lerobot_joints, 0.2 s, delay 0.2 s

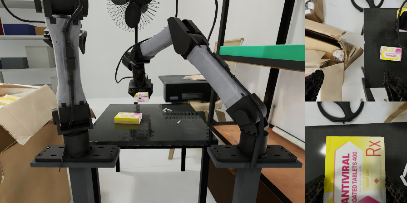R joints 41 138 118 -47 21 39, 460 90 69, 51 -4 -86, -5 -100 2, 72. L joints 30 76 91 -79 15 27, 260 335 293, 48 0 -88, 0 -100 0, 88. Camera -423 26 280, 97 1 -26, 1 -100 -1
{"right_j1.pos": 41.0, "right_j2.pos": 138.3, "right_j3.pos": 118.4, "right_j4.pos": -47.1, "right_j5.pos": 21.4, "right_j6.pos": 38.7, "right_grip.pos": 77, "left_j1.pos": 30.4, "left_j2.pos": 75.6, "left_j3.pos": 90.6, "left_j4.pos": -79.5, "left_j5.pos": 14.6, "left_j6.pos": 26.7, "left_grip.pos": 93}

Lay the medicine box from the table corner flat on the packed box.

{"right_j1.pos": 40.9, "right_j2.pos": 137.8, "right_j3.pos": 117.9, "right_j4.pos": -47.2, "right_j5.pos": 21.6, "right_j6.pos": 39.7, "right_grip.pos": 72, "left_j1.pos": 30.4, "left_j2.pos": 75.6, "left_j3.pos": 90.6, "left_j4.pos": -79.5, "left_j5.pos": 14.6, "left_j6.pos": 26.7, "left_grip.pos": 94}
